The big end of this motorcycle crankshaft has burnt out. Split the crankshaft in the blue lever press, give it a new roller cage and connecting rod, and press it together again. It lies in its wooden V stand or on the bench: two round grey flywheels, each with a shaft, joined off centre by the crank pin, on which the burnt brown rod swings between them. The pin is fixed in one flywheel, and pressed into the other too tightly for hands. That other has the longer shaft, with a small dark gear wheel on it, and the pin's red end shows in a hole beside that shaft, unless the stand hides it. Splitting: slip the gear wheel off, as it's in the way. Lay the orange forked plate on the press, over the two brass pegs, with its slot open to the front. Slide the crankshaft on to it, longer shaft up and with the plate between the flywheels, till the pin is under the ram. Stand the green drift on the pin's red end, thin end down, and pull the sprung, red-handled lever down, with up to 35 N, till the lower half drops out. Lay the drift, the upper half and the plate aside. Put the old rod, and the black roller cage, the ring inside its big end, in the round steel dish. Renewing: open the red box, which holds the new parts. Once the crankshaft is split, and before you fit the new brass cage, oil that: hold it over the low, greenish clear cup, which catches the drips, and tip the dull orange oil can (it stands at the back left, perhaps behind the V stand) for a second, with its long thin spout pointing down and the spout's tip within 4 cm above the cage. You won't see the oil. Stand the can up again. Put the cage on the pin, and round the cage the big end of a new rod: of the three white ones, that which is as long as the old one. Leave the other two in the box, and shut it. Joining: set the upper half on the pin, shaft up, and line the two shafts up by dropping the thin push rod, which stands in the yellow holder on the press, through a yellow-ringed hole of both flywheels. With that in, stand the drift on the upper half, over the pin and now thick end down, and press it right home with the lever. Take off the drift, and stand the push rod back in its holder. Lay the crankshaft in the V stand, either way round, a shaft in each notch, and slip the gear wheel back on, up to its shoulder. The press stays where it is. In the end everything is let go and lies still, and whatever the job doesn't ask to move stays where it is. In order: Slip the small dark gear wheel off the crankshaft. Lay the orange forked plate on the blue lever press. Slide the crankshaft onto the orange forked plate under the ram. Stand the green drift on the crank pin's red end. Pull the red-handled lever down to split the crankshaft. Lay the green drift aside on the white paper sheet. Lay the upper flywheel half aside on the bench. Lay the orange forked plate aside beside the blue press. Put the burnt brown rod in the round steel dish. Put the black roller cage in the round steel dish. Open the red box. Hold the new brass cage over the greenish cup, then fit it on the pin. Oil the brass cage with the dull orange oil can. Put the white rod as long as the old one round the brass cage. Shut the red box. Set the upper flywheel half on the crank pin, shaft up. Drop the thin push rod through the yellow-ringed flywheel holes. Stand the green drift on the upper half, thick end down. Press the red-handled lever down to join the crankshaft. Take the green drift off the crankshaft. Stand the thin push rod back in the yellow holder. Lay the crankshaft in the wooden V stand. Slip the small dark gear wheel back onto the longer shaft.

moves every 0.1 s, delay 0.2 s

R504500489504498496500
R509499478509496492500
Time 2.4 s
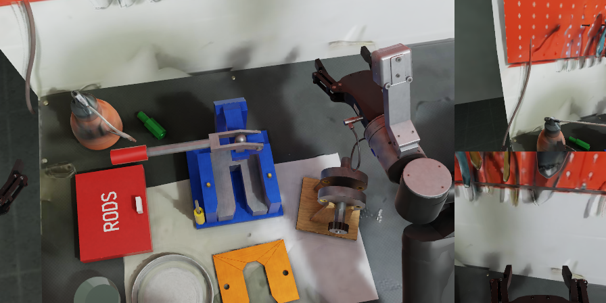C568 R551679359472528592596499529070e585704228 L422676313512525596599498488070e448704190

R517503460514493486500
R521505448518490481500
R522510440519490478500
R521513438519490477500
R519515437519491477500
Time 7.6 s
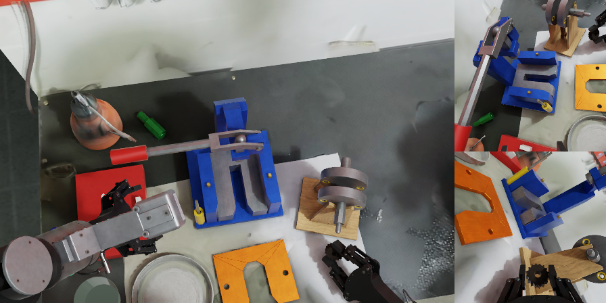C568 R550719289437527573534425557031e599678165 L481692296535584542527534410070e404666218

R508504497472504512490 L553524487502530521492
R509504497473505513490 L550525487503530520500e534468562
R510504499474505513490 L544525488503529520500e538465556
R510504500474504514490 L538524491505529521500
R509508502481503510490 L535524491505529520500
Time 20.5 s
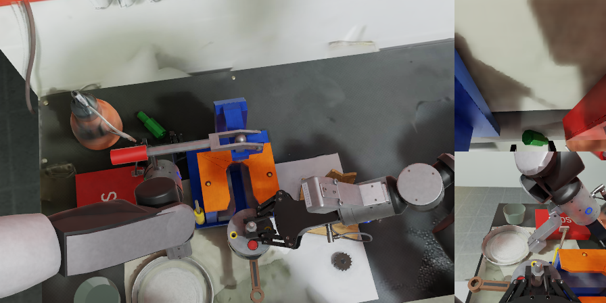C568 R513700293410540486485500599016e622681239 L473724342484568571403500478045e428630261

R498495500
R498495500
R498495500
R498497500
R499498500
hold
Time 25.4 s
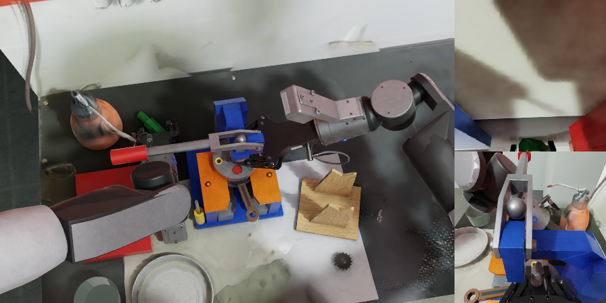C568 R507699325409539485484500599016e608672266 L471729350484569571403500477033e429635262

L501500501500500500489
L502500500500500500489
L502500500500500500489
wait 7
L503497492499500500490
L505495485497500499490
L508495477495501498490
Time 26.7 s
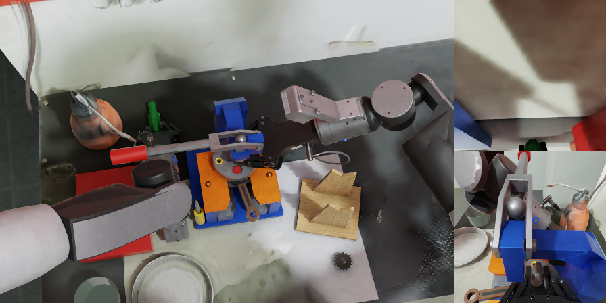C568 R507699325409539485484500599016e609672266 L472729348483569570403500477022e429634262

L509495472493500499490
L510497470492500498490
L510497470492501498490
L506499469491500498490
L506500469490500498490
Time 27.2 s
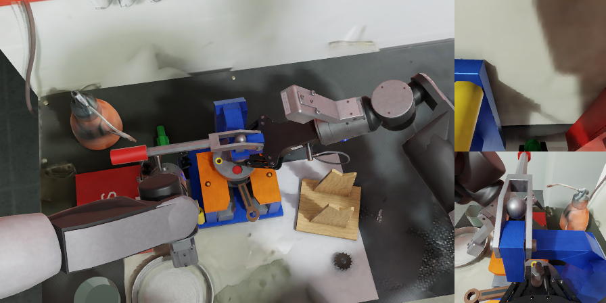C568 R507699325409539485484500599016e609672266 L477728334486579560403500477022e426631261

L505501470490501498490
L505502470491501498490e491500494
L503503477493500499490
L503505483495500499490
L501505490497500499514
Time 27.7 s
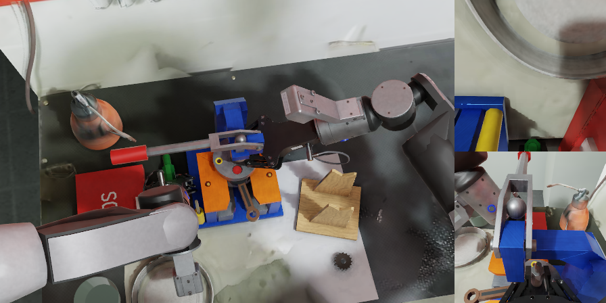C568 R507699325409539485484500599016e609672266 L480728321489587548403500477022e423630259

L499505493498500500508
L498502498
hold
hold
hold
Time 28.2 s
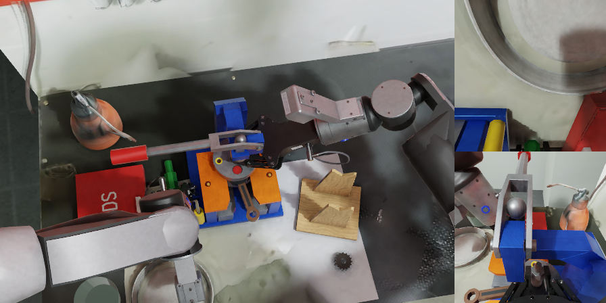C568 R507699325409539485484500599016e609672266 L481729318490588546403500477030e423630258

L497500507
L496500514
L498499511500500500480
L501499504500500499480
L502500501500500499487
L501499501501500500489
L501499501501500500489
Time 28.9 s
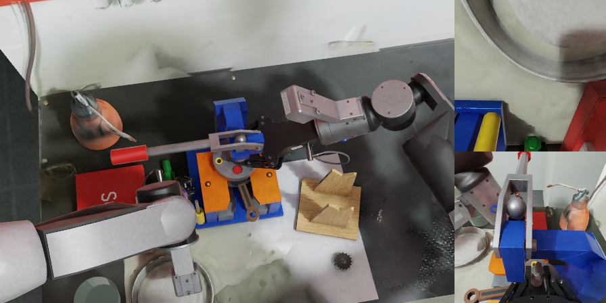C568 R507699325409539485484500599016e609672266 L479729321489588546403500477022e423630259

L501500500500500500489
hold
hold
R500501500500500499515 L502490494
R500501500500500499515 L503480488500500499490
R499499500500499501512 L501473493503494491490
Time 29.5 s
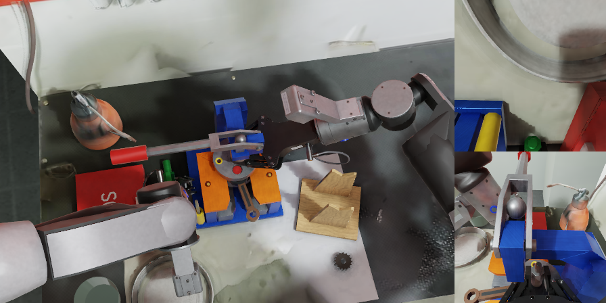C568 R507700325410540486484500599018e609672265 L479729320489589545403499477022e421630257

R498497499 L497473498504487485490
R501494500500507501500e517493492 L496475498503482478490
R504491500500515501500e529494480 L500475498502480473490
R513493496500520500500 L500478498500480472490
R514492495500523502500 L502480498499480472490
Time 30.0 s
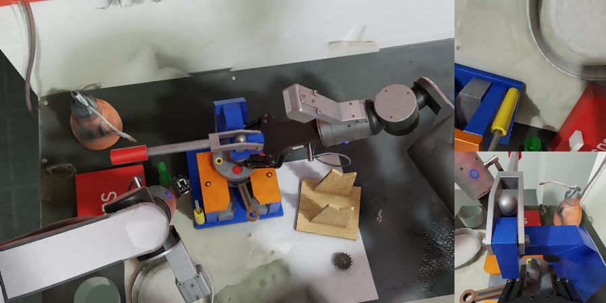C568 R509700327409540497497500600030e615671261 L480717316505588548415529455022e411630247

R518492487501523504500 L503481499497480472490
R522492479502524505500 L504482499496480472490
R522495475501523504500 L504482500496480472490
R520497474500521504500 L506483499495480472490
R514498479500515504500 L507483500493480473490
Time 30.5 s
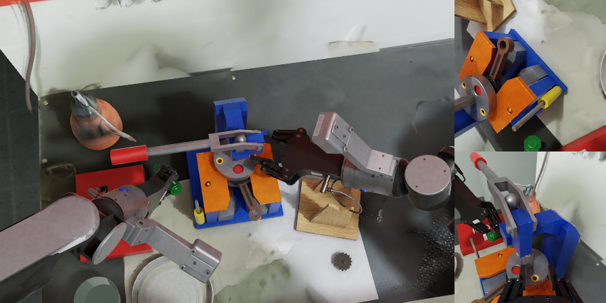C568 R520696324415534541543498590030e631666242 L483707315532581549461558429022e400636233

R508500482499510503500 L508484501493480474490
R503498491499505502500 L509484502493479474490
R498497494 L510485500492479474490e497519486
R498496499 L513484501491479475490e499521489
R497496499 L515485501490479475490
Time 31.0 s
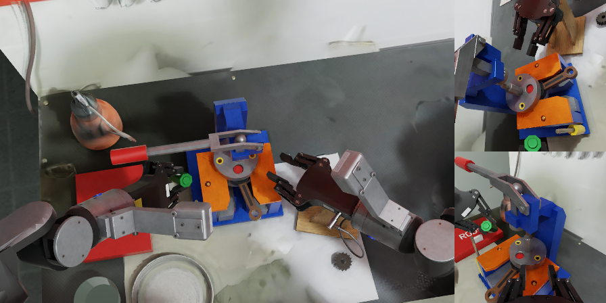C568 R525696318423532555558499582030e638658232 L488699315550567555520552417022e397644224

R497496499 L519486501491479476490
R497496499 L522487500491479476490
R497496499 L527489497492481476490
R497495499 L529491497493481477490
R497495499 L525494496495487482490
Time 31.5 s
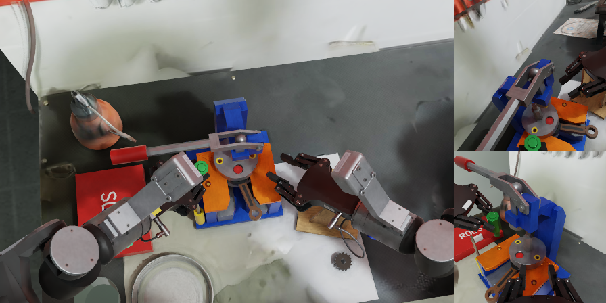C568 R525696318423532555558499582030e638658232 L497693316553553566569517430022e399654222

R498496500 L519496496497492487490
R498497500 L509498499499496494490
R498497500 L505498499e503508499
R498497500 L501497501e502505498
R498497500 L501498500
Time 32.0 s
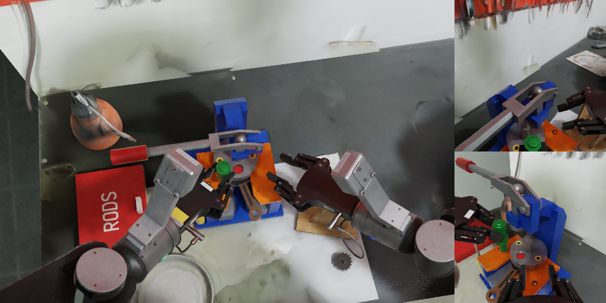C568 R525696318423532555558500582030e638658232 L505691315553547571580500440022e403662224

R498497500 L500498500
R498497500 L500497500
R499498500 L500497501
L500498501
L500498501
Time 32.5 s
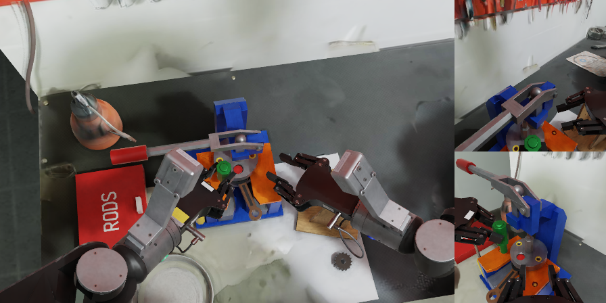C568 R525695318422531555557500582030e638658232 L505691315553547570580500440022e403663224

L500498501
L500498501
L500498501
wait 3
L501501501
L503503502499501499490
L505505504
L506505506
L509503508
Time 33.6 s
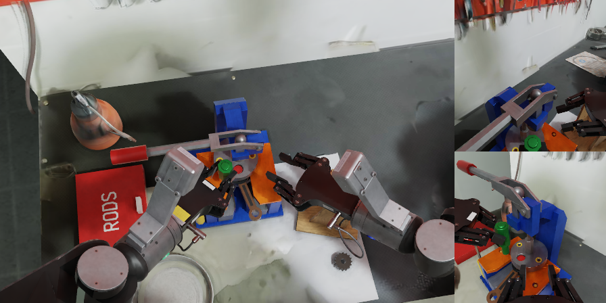C568 R525695318422531554557500582030e638658232 L506692316554547570580499439022e404664225

L510501509
L509500508
L507501506
L505502504
L503502503
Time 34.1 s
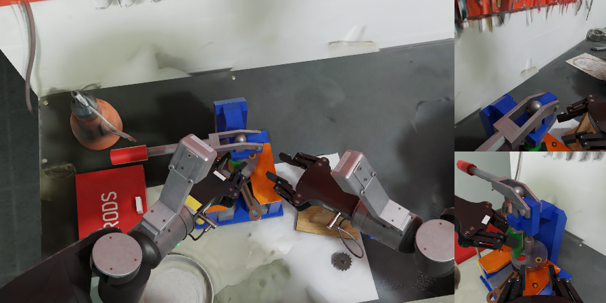C568 R525695318422531554557500582030e638658232 L510692320554547570579498439022e407666229

L501504502
L500506501
L501505499
L501503498
hold
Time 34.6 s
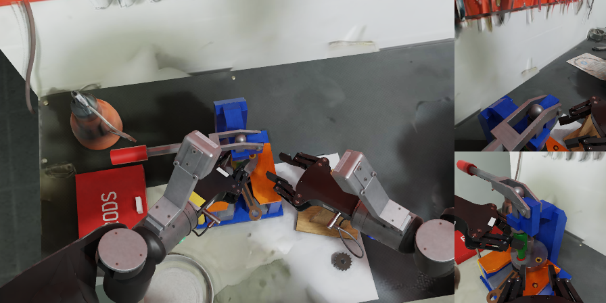C568 R525695318422531554557500582030e638659232 L511693321554547570580499439022e408667230

hold
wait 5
R491500496503501504500 L500500500500500499514
R482500492506502508500 L500500500500500499509
R479505488504502508500 L499501500499500500506
R482505490503502507500 L499502501
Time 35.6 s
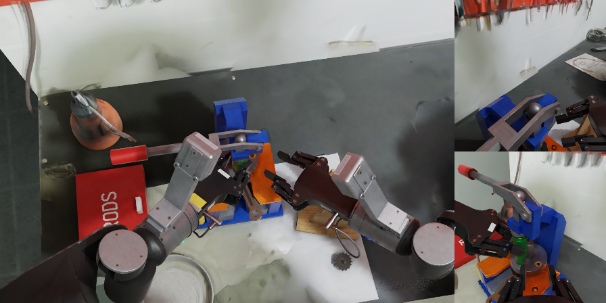C568 R522694317422524557559499581030e637661232 L512693320555546570579498439031e408667229

R490503494502501504500 L491501491
R497504497 L483501481
R500502500 L477491478499503501500
L476481480497507502500
L469462483496510507500
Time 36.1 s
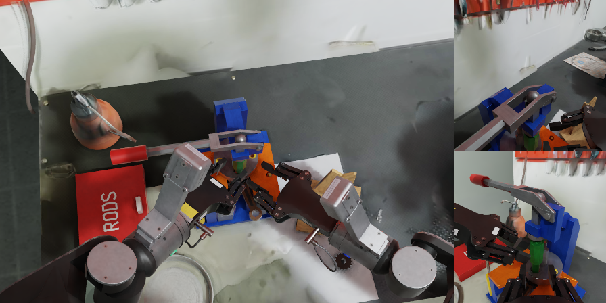C568 R517695314421517559560500580030e635668230 L507693313557547567578496437031e403662224

L464449483496512510500
L462444491498511511481
L463451497497510512481e493474496
L464460506497508511488e498481506
L465467512497507510500
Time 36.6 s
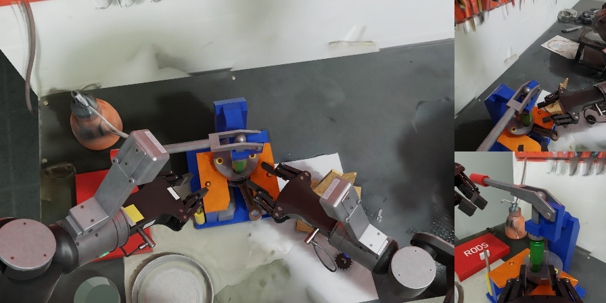C568 R517695314421517559560500580030e635668230 L492673303561563547561499421014e395646217

L464478519496507509500
L464485525495507507500
L469492522495504505500
L477495519496502503500
L488498510
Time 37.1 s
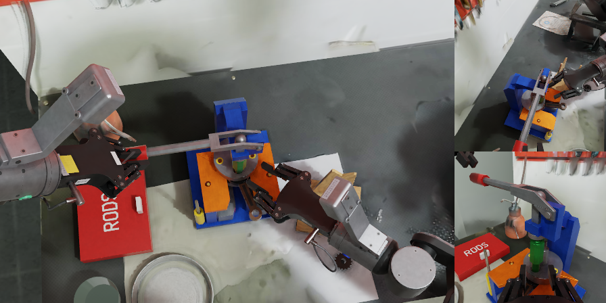C568 R517695314421517559560500580030e635668230 L474663311556575534550501413012e396638222

L496499504
hold
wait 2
L500508501
L500516501
L499525499498500502500
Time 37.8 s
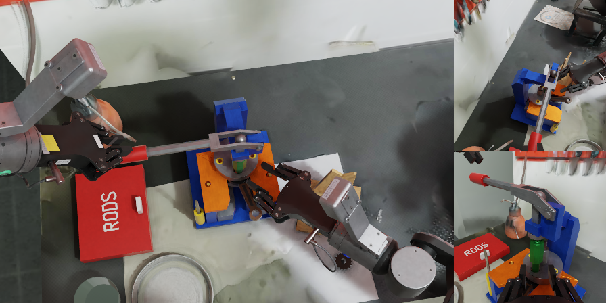C568 R517695314421517559560500580030e635668230 L471663314556576532549500413012e397636225

L498529499497500504500
L500529499496500506500
L501531500496500507500
L501524500497500505500
L501517500498500503500
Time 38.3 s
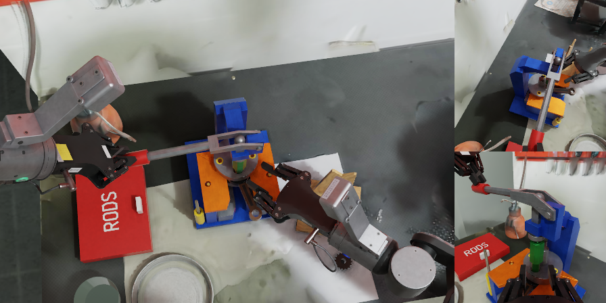C568 R517695314421517559560500580030e635668230 L471676314550582528549500413012e397637226

L501513500498500503500
L501513500498500503500e502495505
L501512501498500503500e502494505
L501511501498500503500
L502512501498499503500
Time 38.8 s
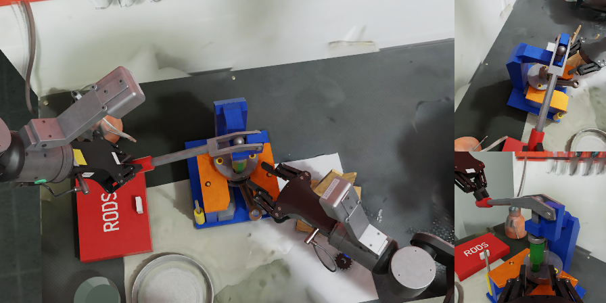C568 R517695314421517559560500580030e635668230 L472682314546585526548500413012e398637229

L502515501498500503500
L503516501499500503500
L503517501499500503500
L504517501499500503500e503496506
L504517501e503495506
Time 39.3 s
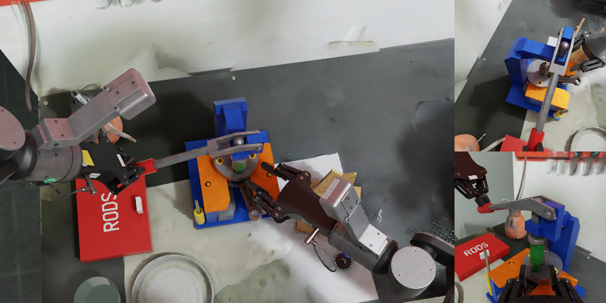C568 R517695314421517559560500580030e635668230 L473685314543587524549500413012e399636231

L503513501
L503513501
L503514501
L504514500
L502509499
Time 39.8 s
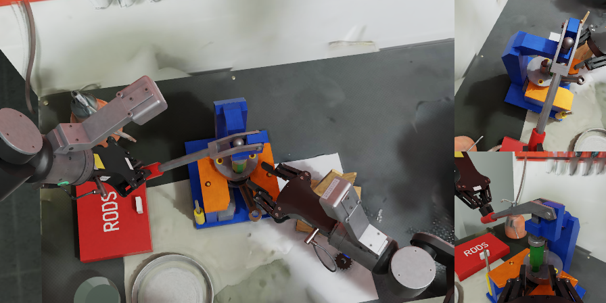C568 R517695314421517559560500580030e635668230 L474691314542588524549501413011e400636232

L501505499
L495490498e498488497
L491475498500500498500e495483492
L488461501504500494500
L489458501506499491500
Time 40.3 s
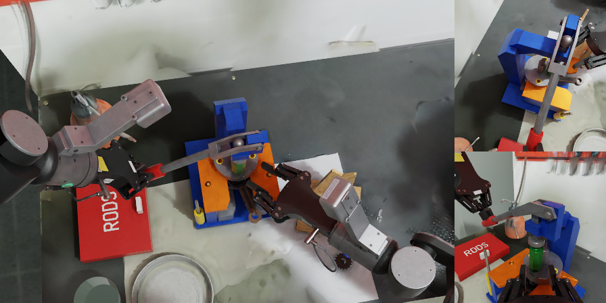C568 R517695314421517559560500580030e635668230 L474688313543587523548499412011e399635231

L493456501506499490500
L498456501506499489500
L499462501505499493500
L497468501
L499481500
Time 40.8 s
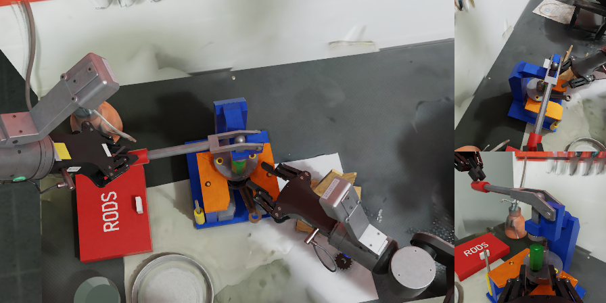C568 R517695314421517559560500580030e635668230 L472667313556577531549499413011e396631223

L499492502
hold
hold
R494500505
R487501510
R485500512
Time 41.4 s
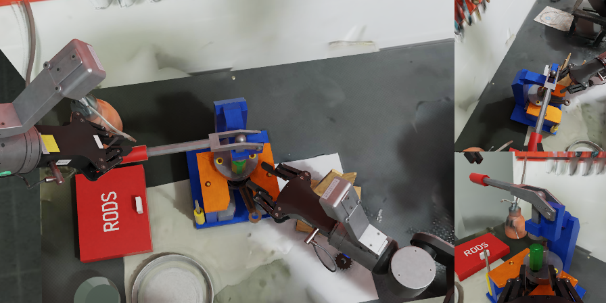C568 R517696315422518559560500580030e633669231 L471663313556576532549500413011e396630223

R486500511
R487500509
R488500508
R493500505501500501486
R498499502501500500486
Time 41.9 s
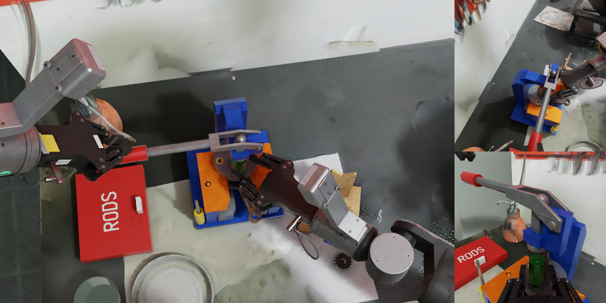C568 R510697320422517559560500580030e628676234 L471663313556576532549500413011e396630223

R500500500500500500491
R500500500500500500494
R500500500500500500494
R500500500500500500495
R500500500500500500505
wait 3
R500494500
R500489500
R500484500
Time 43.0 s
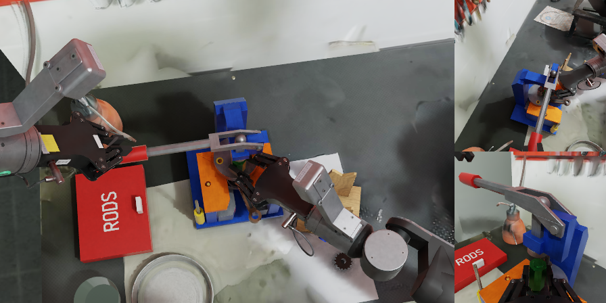C568 R509696321422517560560500580022e627677235 L471663313556576532549500413011e396630223

R500482501500500500500
R501488500
R503493500
R511497497
R517498495
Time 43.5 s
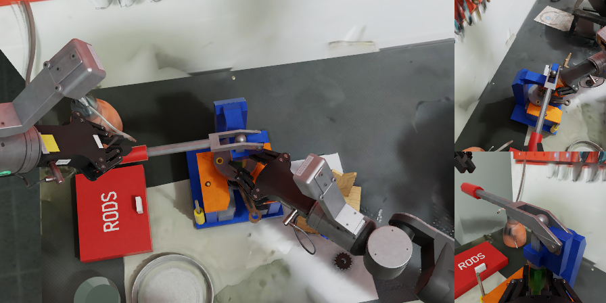C568 R509692321422518560561500580022e629675235 L471663313556576532549500413011e396630223

R523499496500501499500
R525500498500503498500
R531501509499509494500
R535502518497515490500
R543502525495522488500
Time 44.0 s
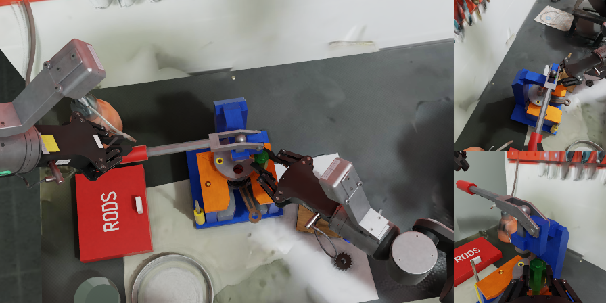C568 R521693321427522565566499575022e634668232 L471663313556576532549500413011e396630223

R549503527494526488500
R552505525493527490500
R551506523491527493500e487524501
R549511517488524497500e486525500
R549514513487523500500
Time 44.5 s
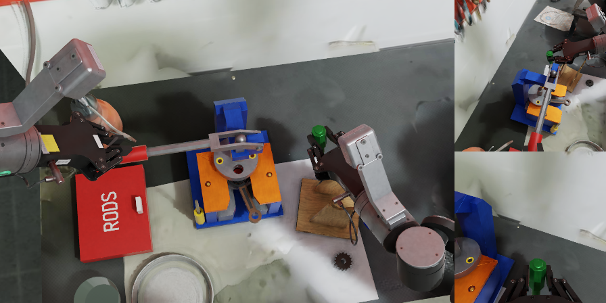C568 R549698335471545584592489538022e635667232 L471663313556576532549500413011e396630223

R550522506488519502500
R546526500489516505500
R543532494493513503500
R535532492498511502500
R521529491499506501500
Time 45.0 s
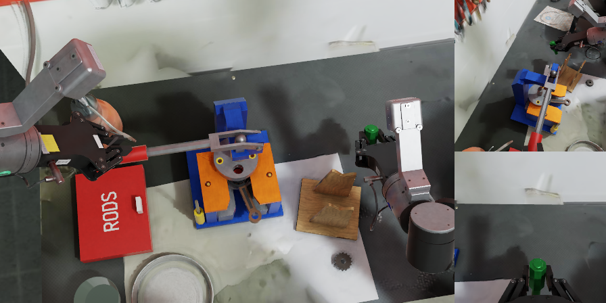C568 R572710337495561579600498507022e632673229 L471663313556576532549500413011e396630223

R511523494499503501500
R505516501
R502514505
R499510509
R499512510
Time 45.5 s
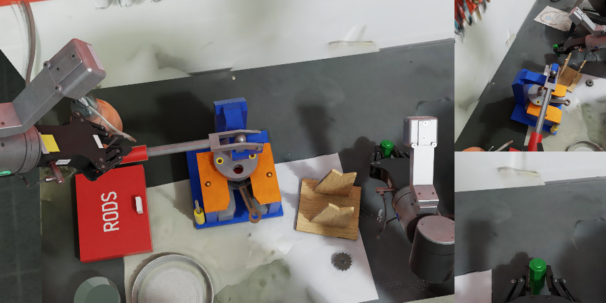C568 R578720337500561579600500501022e632673225 L471663313556576532549500413011e396630223

R500515509
R500516508
R500517506e492511501
R500516505e492511500
R500511502499500500514
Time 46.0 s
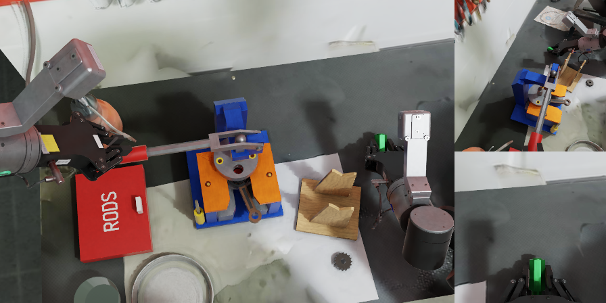C568 R578727341500561579600500501022e630677227 L471663313556576532549500413011e396630223

R500507499499500500512
R499502499500500500509
hold
hold
hold
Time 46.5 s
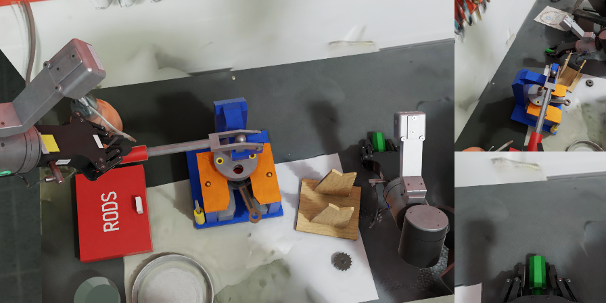C568 R578729342500562579600500501034e628678227 L471663313556576532549500413011e396630223

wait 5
R499492490
R499484480
R491478486497497503500
R483477495493494506500
R469467506493488509500
R458460511494484512500
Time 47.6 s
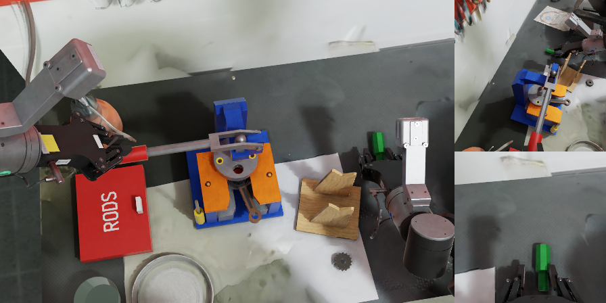C568 R573724335493567574600505504034e630676226 L471663313556576532549500413011e396630223

R455459509499482512500
R456464505503481511500
R450472496509479509496
R444476491514478508500e497504501
R438482480517476505500e496506499
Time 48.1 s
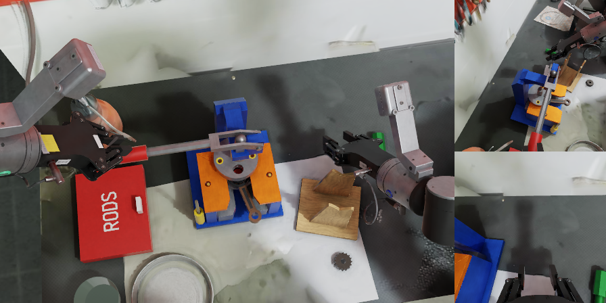C568 R548706337455561565589524539033e630674233 L471663313556576532549500413011e396630223

R437485476520476503500
R445490473518477500500
R453491475516479497500
R468492483511486497500
R479493488507490498500
